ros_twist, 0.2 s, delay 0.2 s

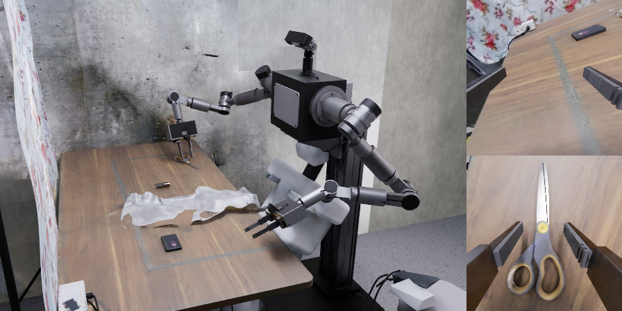R 378 -501 40, -10 34 -94, 96 28 0, 48. L 396 398 90, 93 0 -37, -12 -95 -30, 92. Camera 909 1611 836, -32 -88 -34, -94 35 0

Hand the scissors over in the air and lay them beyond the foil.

right_twist: {linear: {x: 0.000, y: -0.005, z: -0.034}, angular: {x: 0.00, y: 0.00, z: 0.00}}
right_gripper: {position: 0.047}
left_twist: {linear: {x: 0.000, y: 0.000, z: 0.000}, angular: {x: 0.00, y: 0.00, z: 0.00}}
left_gripper: {position: 0.092}
